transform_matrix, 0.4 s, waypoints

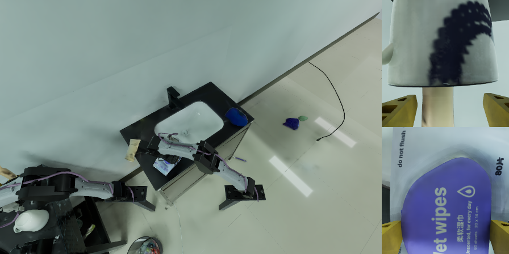R 213 96 39, 32 -20 -93, -53 -85 1, 75. L 14 755 221, 76 41 -50, -47 88 1, 61. Camera -166 -16 943, 53 -1 -85, -1 -100 1
right matrix: 0.790 -0.526 0.315 0.213 -0.485 -0.850 -0.203 0.096 0.375 0.007 -0.927 0.039; gripper: 0.075
left matrix: -0.452 -0.466 0.761 0.014 -0.224 0.885 0.409 0.755 -0.864 0.014 -0.504 0.221; gripper: 0.061

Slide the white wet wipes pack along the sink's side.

right gripper: 0.061
left matrix: -0.451 -0.466 0.761 0.004 -0.225 0.885 0.408 0.749 -0.863 0.013 -0.504 0.229
